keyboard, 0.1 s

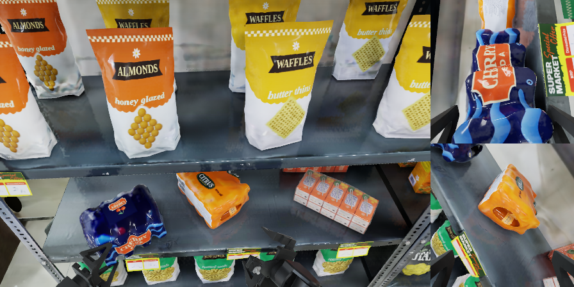R 90 741 406, -50 31 81, 49 -67 56, 99. L -306 813 423, 55 7 83, -3 100 -6, 89. Camera 869, -1 68 73, 100 2 0

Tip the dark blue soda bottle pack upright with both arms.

R> x1 L> a2 s1 e1 x28
